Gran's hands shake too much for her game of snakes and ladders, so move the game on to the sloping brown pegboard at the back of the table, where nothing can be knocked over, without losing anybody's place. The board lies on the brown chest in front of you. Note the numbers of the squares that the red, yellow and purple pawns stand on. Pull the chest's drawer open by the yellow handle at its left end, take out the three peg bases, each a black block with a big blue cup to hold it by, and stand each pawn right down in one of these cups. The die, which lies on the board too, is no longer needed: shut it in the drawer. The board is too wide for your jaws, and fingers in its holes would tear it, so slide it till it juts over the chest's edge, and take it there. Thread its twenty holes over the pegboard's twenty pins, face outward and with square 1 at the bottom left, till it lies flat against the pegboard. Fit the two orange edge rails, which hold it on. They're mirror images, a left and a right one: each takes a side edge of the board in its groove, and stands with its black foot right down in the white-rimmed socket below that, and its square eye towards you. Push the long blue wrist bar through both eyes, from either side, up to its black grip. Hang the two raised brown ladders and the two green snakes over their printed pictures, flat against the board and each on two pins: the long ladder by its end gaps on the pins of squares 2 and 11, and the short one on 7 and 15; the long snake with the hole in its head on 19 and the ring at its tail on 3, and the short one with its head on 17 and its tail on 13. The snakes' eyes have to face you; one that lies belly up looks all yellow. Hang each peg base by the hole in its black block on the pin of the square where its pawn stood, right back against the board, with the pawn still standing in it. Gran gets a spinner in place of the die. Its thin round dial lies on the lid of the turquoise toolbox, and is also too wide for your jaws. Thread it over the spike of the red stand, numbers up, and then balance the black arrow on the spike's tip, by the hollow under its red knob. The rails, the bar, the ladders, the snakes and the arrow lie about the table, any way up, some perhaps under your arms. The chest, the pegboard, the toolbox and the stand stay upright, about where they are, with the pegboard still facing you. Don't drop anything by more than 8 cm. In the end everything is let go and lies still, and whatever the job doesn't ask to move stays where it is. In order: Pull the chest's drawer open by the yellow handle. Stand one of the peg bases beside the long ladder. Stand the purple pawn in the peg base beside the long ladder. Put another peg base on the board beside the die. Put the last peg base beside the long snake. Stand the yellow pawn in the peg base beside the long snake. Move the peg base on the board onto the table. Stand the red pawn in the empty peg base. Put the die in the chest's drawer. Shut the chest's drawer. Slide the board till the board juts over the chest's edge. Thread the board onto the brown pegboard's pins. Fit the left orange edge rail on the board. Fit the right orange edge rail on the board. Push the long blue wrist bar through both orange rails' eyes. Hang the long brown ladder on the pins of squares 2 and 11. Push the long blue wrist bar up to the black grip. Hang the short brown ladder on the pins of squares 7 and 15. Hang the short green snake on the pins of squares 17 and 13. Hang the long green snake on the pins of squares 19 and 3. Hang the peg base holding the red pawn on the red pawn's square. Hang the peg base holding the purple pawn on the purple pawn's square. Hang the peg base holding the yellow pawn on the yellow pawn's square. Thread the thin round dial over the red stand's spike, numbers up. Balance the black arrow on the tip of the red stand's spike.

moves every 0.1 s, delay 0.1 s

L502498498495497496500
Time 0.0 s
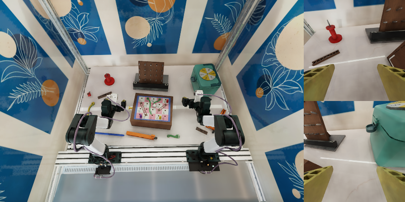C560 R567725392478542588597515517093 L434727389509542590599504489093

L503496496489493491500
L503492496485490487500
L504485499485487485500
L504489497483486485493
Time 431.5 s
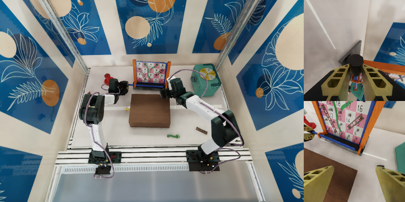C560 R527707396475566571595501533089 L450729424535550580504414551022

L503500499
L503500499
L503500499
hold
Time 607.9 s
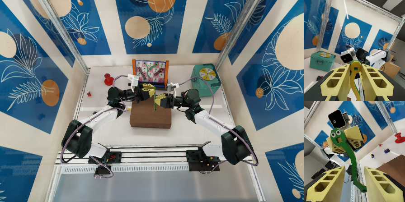C560 R501670353400494506500569572039 L502652360597477509500463407023

R501501499499500500461
R501500499499500500485
R501500500500500500492
R501500500500500500492
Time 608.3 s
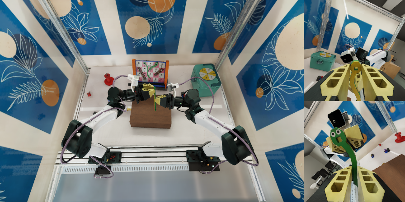C560 R501670353400494506500570572009 L502652360597477509500463407023

R501500500500500500492
R501500500
R501500500
hold
hold
L500500500500500500525
L500500501500500500526
L500500501500500500521
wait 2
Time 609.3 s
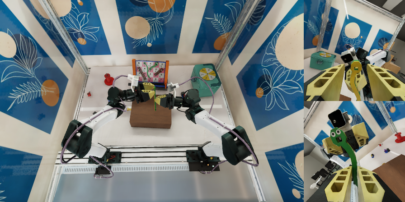C560 R501670353400494506500570572009 L502652360597477509500463407047

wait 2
L494501499
L489503499
L487504498
L488505498
L490504496
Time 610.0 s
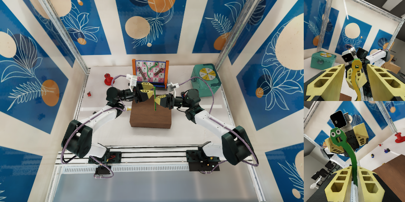C560 R501670353400494506500570572009 L500652360597477510500463407047

L490503495
L488503495
L487502495
L488502494
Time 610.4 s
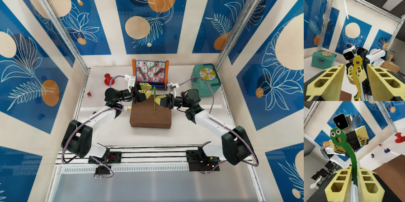C560 R501670353400494506500570572009 L498653360597477509500463407047

L490501494
L493501495
L496501496
L497501496
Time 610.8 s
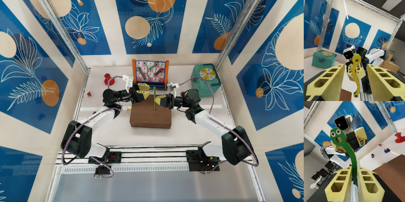C560 R501670353400494506500570572009 L496654360597477509500463407047

L497501497
L497502497
L497502497
L497502497
L497502497
L497502497
L497501498
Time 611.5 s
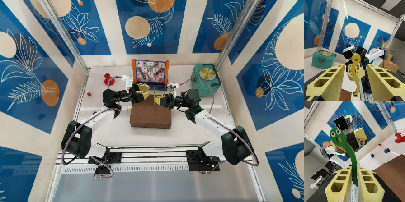C560 R501670353400494506500570572009 L496654359597477509499463407047

L498500499
hold
hold
hold
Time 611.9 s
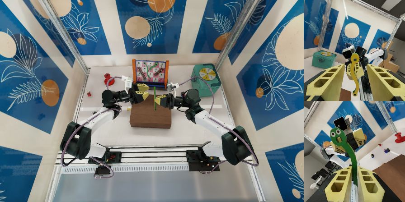C560 R501670353400494506500570572009 L495653359597476509500464407047

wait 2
L491503513501495501500
L482505525503490502500
L476507535504487503500
L484507528503490503500
R500498510500505500492 L486511530502491504500
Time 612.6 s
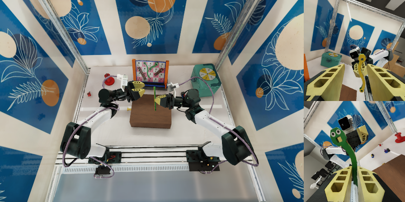C560 R501670353400494506500570572009 L488654365596477518509466406047

R500496519500510500492 L486515536501490504500
R500493528501514500492 L482518544501487505500
R500492526502513500492 L487513536501490504500
R500489531503514500492 L487512535502489504500
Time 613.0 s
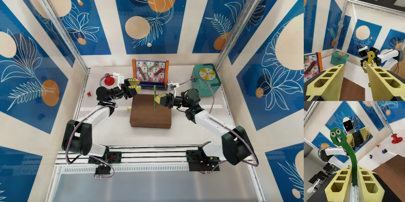C560 R501670355401494511504570571009 L483657372594479526518467407047

R499490535503516499492 L485514538502488505500
R499490540503518499492 L480518545502486505500
R499495534502515499492 L485515539501488504500
R499498535501516498491 L484517538501488504500
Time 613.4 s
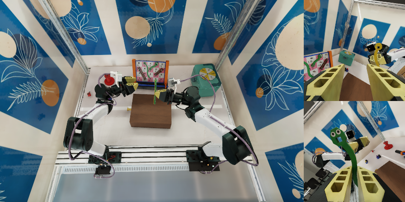C560 R501666363403493524513568572009 L477663381592483536530469410047

R499499537501517498492 L483518538501487505500
R499495541502519497492 L478521544501486506500
R499496534502515498492 L483518537500488505500
R499497533502515497492 L483521536499489505500
